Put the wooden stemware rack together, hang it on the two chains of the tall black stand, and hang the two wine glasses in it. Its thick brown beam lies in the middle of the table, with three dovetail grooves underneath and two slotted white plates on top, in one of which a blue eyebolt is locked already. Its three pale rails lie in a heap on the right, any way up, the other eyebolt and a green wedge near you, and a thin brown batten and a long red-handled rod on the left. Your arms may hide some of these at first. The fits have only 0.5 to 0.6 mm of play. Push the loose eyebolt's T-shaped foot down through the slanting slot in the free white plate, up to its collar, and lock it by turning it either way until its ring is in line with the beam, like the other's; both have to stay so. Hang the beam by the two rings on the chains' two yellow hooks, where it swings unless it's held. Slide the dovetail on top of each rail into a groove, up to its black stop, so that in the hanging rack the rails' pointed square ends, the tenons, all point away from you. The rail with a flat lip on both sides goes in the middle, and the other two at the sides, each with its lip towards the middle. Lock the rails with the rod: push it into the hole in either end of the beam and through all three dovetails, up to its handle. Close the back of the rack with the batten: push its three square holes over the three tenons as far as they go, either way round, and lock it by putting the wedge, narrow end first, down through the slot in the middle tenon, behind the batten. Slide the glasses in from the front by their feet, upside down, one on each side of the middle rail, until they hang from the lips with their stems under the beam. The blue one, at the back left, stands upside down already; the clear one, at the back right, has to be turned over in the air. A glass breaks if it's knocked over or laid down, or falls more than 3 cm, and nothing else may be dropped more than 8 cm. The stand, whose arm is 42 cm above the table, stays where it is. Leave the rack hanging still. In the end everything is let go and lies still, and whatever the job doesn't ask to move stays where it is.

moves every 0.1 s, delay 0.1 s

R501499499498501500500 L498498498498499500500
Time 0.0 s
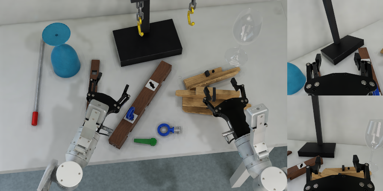C563 R548730373466494594594498534068e594737233 L480731377536496593591521465067e427735239

R502497498495501499500 L496497496496499500500
R504493495491502498500 L490492492492498500500
R506489493488504498500 L486490490488496501500
R506485491485504498500 L483485487486495501500
R507484490483504497500 L482484485485496501500
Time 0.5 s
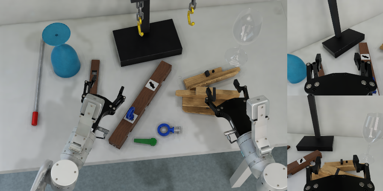C563 R550728370472519594596501529068e593737235 L474728372531516594593514467067e425734238

R508480491484505496500 L481482484485496501500
R507479491484505497500 L481481485485495501500
R506479491484504498500 L482478486485495501500
R507479492485504497500 L482478487485495501500
R507480493486505497500 L484478488487495501500
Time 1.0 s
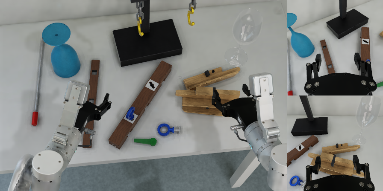C563 R553723365480547586598503521068e593735245 L466723363523543587596506471067e422731242

R507483495488504496500 L487480490489496500500
R507489493487503496500e546466539 L490483493492497500500
R508491493487503495500e534468537 L486490493492497503500e456463518
R509491494488503495500e539462533 L486491494493498503500e466467515
R507492496491503496500e551448528 L487492496494498503500
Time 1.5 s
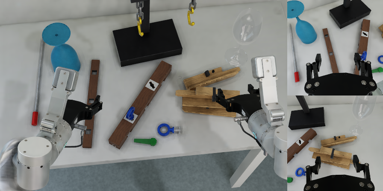C563 R554718362485562577599503517068e607723260 L462717359520557580597501475067e414723250

R508493498494502496500e551443520 L491493498496498502500
R507496498495501496500 L495495498496499501500
R505495499496501497500 L495496497496499501500e486482506
R503495499496502498500e521458511 L493495497496498501500e483479506
R503496500497502498500e516466507 L493496498498498501500
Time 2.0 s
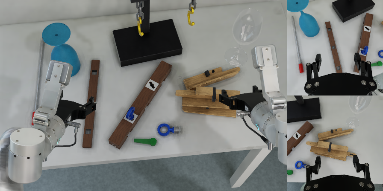C563 R556716361490570570599501513068e623704268 L459715356517564575598499478067e407715254

R503497501 L496497500
Le495494501
Le495494501
hold
hold
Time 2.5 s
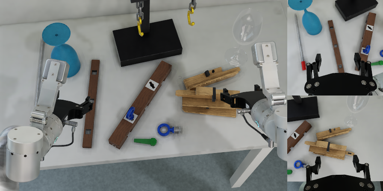C563 R557715361491571570599500513068e626697270 L458715356516564575598500479067e404711254

hold
R498503499499498499486 L502501499500501500483
R495504499498496498486 L503503498501501500484
R489508499496492497491e503486506 L503509497502502499489e486489489
R485511500495488495500e502482510 L505514495502503499500e481485485
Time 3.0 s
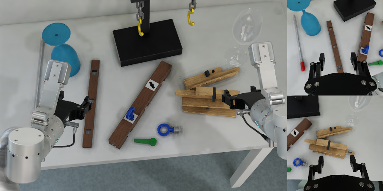C563 R554717360488573567598498519054e625695272 L460715356519562576597498477052e403711252

R485514500494486492500 L502519492502503501500
R482515500493485492500 L505520491502503500500
R479515499492485493500e491486519 L506522490502504499500
R480515500492485493500e491482519 L507521491503504499500e486489482
R482514500493484492500 L506522491502504499500e487489484
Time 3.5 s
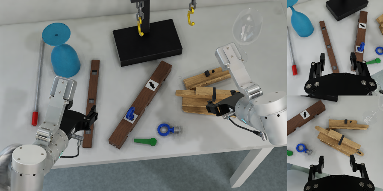C563 R545725359483583553588489545054e622687280 L464723353525556579596498471052e397708244

R481515500493484492500 L505522490502504500500
R480515500492485492500 L506521490502503499500
R483515501493485491500 L507522490502504499500
R485514501493484491500 L507522490503504499500
R485515500493485491500e475452521 L506522490503504499500
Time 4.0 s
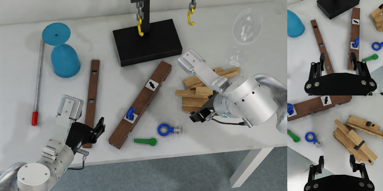C563 R535733357481592536569487571054e614672290 L467731350532550580593499464052e394705237

R485514501493485490500 L507522490502504499500
R485514502493485490500 L506522490502504499500
R484515501493485491500 L506522491502504499500
R483516500493485492500 L506522490502503499500
R482516500493485492500e451471514 L507521491502503499500
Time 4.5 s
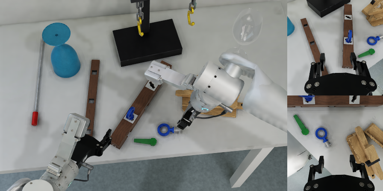C563 R525741356488597519545489589054e597657298 L472739346539544581591499458052e393705232

R484515501493485491500e445471512 L507522490502504499500
R489513504495486490500 L506520491503504499500
R490512503495488492500 L505518491502503499500
R490510502496490494500 L504516493501502500500
R493508502497493496500 L504512495501502500500
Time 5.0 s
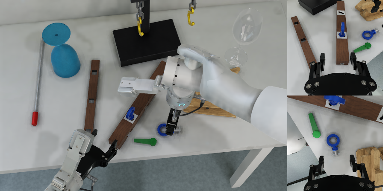C563 R518747356498600506521494598054e575650302 L475747343544540581588500452052e393706230

R494507501497494497500 L504510495
R495507500497495497500 L503509496500502499500
R494506500498495497500 L503508496
R495506500498496497500 L501507497501501500500
R495506499498496497500e492514502 L502507497
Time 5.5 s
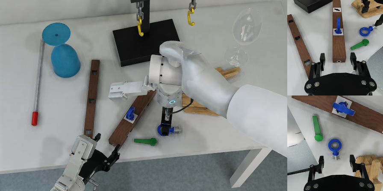C563 R515750356502600502512498599054e565652303 L477750341546538580587500450052e394707229

R495506499498495498500e494515503 L502508496501501500500
R492504497498498501500 L502506497
R496502499 L501504498
R498501499 L500502499
R499501499 L500502498
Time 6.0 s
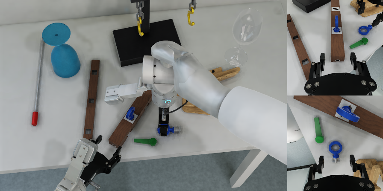C563 R514751356504600501508499600054e563655303 L477751341547537580586500450052e394708229

R499501499 L500502499
R499501499 L500502499
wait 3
R500505499 L502505503
R500510499 L504508506
R501516498 L508511511
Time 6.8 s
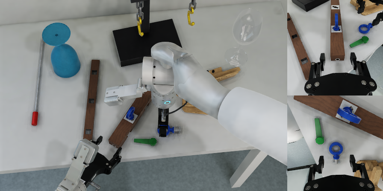C563 R514754355504600500508499600054e563657303 L478755342547537580586500449052e396710230

R501517499 L509512513
R501515499 L508511512
R501509500e502512501 L505506508
R501507500e503512501 L505504507
R499508499 L505503508
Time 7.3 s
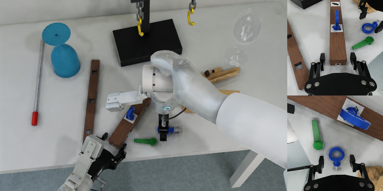C563 R514759355504600501507499600054e563661304 L480759346547537580586500449052e399714233

R500508499 L505502508
R501507500 L505502507
R501506500 L505502506
R501506501 L505502506
R501506501 L504501507
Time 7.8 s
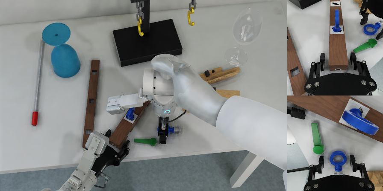C563 R514763355504600500508500600054e564664304 L482761349547537580586500449052e402717235

R500504501 L503500505
R500502501500500499460 L502499503500500500460
R501500501500500499460e501505500 L501499501500501500460
R501501500500500500460e503505500 L501499501500500500460
R499501499499500501466 L500498501500500500467
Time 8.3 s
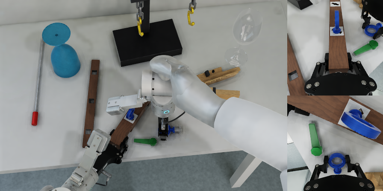C563 R514764355505600501508499600035e563666304 L483761350547537580586500449034e403718236

R500501499499500500466 L500499501500500500467
R501501499500500500466 L500499501500500500467
hold
hold
hold
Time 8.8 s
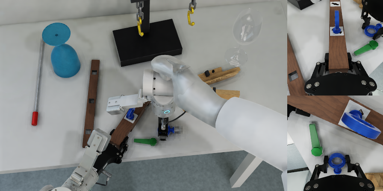C563 R514764355504600501508499600035e564666304 L483761350547537580586500449034e403717236

hold
R501498499 L500495500
R501496499 L500492500
R500490500 L500482501
R500484502 L499475502
R500480503 L499467502
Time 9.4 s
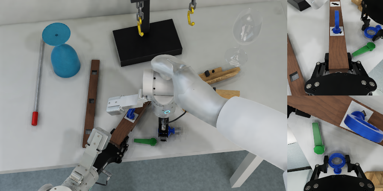C563 R514761354504600500508500600035e565664304 L483756350547538579586499449034e401716236

R500478503 L498465502
R500476503501499502490 L499466503502501499490
R500476503502499504490 L499470503503501499490
R499474503503499508490 L500478502504503499490
R499473504504498512490 L501484502505505498490
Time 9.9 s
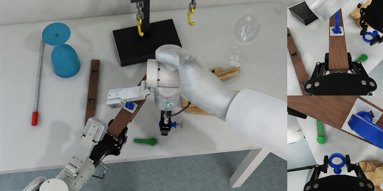C563 R514749355496600502506498600035e574657303 L484742350551535579584500446034e398712237

R499471504505496515490 L500491503505507497490
R499471504506496517490 L499495504506507497490
R499470504507496518490e548503489 L499497504507507497490
R499470503506496518490e545507487 L500499502506508497490
R498471502506496518490 L500499502506508497490
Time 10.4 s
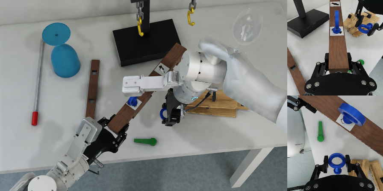C563 R514737357469595509501491600035e593656300 L485740351563524574576501435034e397711237

R500472504506497518490 L500498504506507497490
R500472503506497518490 L501498503506507497490
R501472504506497518490 L502498503506508496490
R500472503506496518490 L501498503506508496490
R501472504506496518490 L501498503506508497490
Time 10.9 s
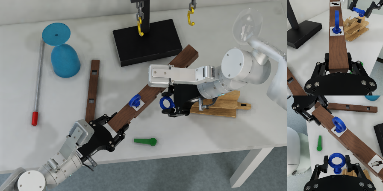C563 R513723358439578514499482598035e609660293 L485739352574512566567504425034e399712239

R502472504506497517490 L502497503506508497490
R503472505506497517490 L502497503506507496490
R502472504506497518490 L502497503506507496490
R503473505506497518490 L502498502506508496490
R503474505506497516490 L502498503506508496490
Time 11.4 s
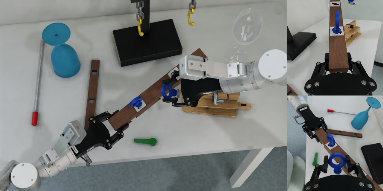C563 R513709359416553515500473596035e617666288 L486738352583501556555509417034e402715243

R503477505505498514490 L502498504505506497490
R503483504504499510490e504513496 L502498503503504498490
R504487504503498509490e502514497 L502497502503504497490
R504487504503498510490 L502497501504504497490
R504490505503499509490 L501498502503504498490
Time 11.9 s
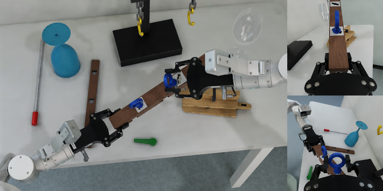C563 R513700360407533513502468595035e620672286 L486737353588494548548513413034e406717248

R503494503502499505490 L501498502502502499490
R505499504502500504490 L501497502502502499490
R505500505502499505490 L501498501502502498490
R504502505501499503490 L501498501
R503503504
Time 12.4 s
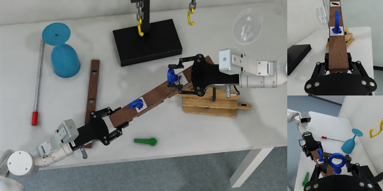C563 R515699362404525512503466594035e619675286 L487737354589491544545515412034e408718250

R503504503
R503504503
R502502502
hold
hold
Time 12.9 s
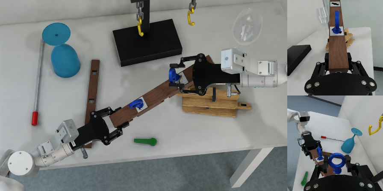C563 R516700362404524512503466594035e619676287 L487737354589491544545515412034e408718250

hold
hold
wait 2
R501502501
R502504501
R503505501499500501490
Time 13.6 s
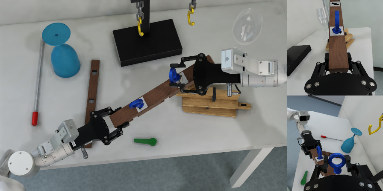C563 R516701363404524512503465594035e618676287 L487737354589491544545515412034e408718250

R503506501
R502505501
R502504501
R501503501
R500503501
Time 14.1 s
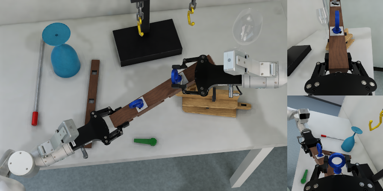C563 R517703363404524512503466594035e618677287 L487736354589491544545515412034e408718250

R500502500
R502502500
R502502500
R501503502
R502504502
R502506501
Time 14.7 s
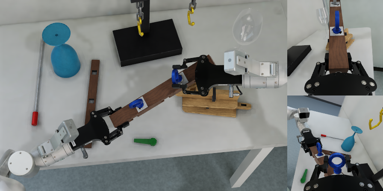C563 R517703364404523512503466594035e618677287 L487736354589491544545515412034e408718250

R503508502
R504509503
R503508502
R502507502
R502507502
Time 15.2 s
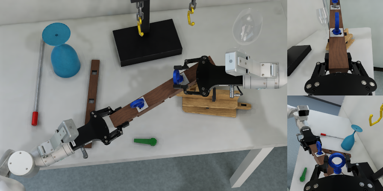C563 R518706365403523512503466594035e617678288 L487736354589491544545515412034e408718250

R502505501
R501504500
R501503500
R501503500
R501503500
R501503500
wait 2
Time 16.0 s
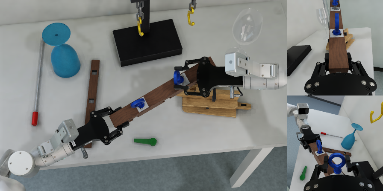C563 R519707365404524512503466594035e617679288 L487736354589491544545515412034e408718250

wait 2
R500498500499500502490
R500496500498500504490
R500494499498499505490
R499493499498499506490
R499496500499499504490
